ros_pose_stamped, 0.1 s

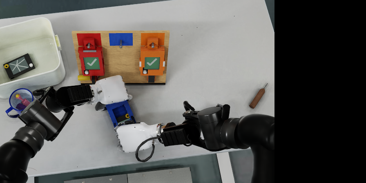R 346 -5 16, 1 0 -100, -33 94 0, 57, tips -67 111 178, -73 185 191, -67 123 143, -86 121 132, -107 126 124. L 466 39 13, -16 -6 -99, 33 -95 1, 69, tips 29 97 190, 30 197 197, 40 128 150, 61 130 141, 81 136 135. Camera 92 -1 1117, 35 -3 -94, -8 -100 0
right_pose: {position: {x: 0.3463, y: -0.0049, z: 0.0156}, orientation: {x: -0.168, y: 0.986, z: 0.000, w: 0.003}}
right_gripper: {position: 0.0574}
right_thumb: {thumb_x: -0.0672, thumb_y: 0.1105, thumb_z: 0.1777}
right_index: {index_x: -0.0731, index_y: 0.1850, index_z: 0.1907}
right_middle: {middle_x: -0.0666, middle_y: 0.1231, middle_z: 0.1433}
right_ring: {ring_x: -0.0864, ring_y: 0.1213, ring_z: 0.1324}
right_little: {little_x: -0.1071, little_y: 0.1258, little_z: 0.1239}
left_pose: {position: {x: 0.4663, y: 0.0395, z: 0.0125}, orientation: {x: 0.983, y: 0.165, z: -0.084, w: 0.017}}
left_gripper: {position: 0.0695}
left_thumb: {thumb_x: 0.0287, thumb_y: 0.0969, thumb_z: 0.1901}
left_index: {index_x: 0.0302, index_y: 0.1970, index_z: 0.1971}
left_middle: {middle_x: 0.0398, middle_y: 0.1282, middle_z: 0.1498}
left_ring: {ring_x: 0.0606, ring_y: 0.1303, ring_z: 0.1411}
left_little: {little_x: 0.0815, little_y: 0.1356, little_z: 0.1347}

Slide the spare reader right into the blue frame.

right_pose: {position: {x: 0.3515, y: -0.0017, z: 0.0156}, orientation: {x: -0.168, y: 0.986, z: 0.002, w: 0.002}}
right_gripper: {position: 0.0402}
right_thumb: {thumb_x: -0.0674, thumb_y: 0.1101, thumb_z: 0.1778}
left_pose: {position: {x: 0.4651, y: 0.0402, z: 0.0105}, orientation: {x: 0.982, y: 0.165, z: -0.085, w: 0.015}}
left_gripper: {position: 0.0519}
left_thumb: {thumb_x: 0.0287, thumb_y: 0.0968, thumb_z: 0.1901}
left_ring: {ring_x: 0.0606, ring_y: 0.1303, ring_z: 0.1410}
